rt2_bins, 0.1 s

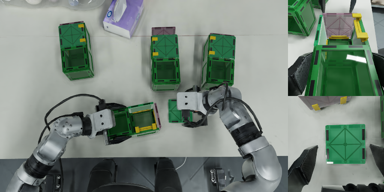R 284 -135 34, -5 50 -86, 100 5 -3, 81. L 235 37 76, 21 -85 -48, -97 -24 0, 81. Camera 123 -20 860, 24 1 -97, 4 -100 0

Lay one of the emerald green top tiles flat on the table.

0 128 128 128 128 128 128 13 128 128 128 128 128 128 58
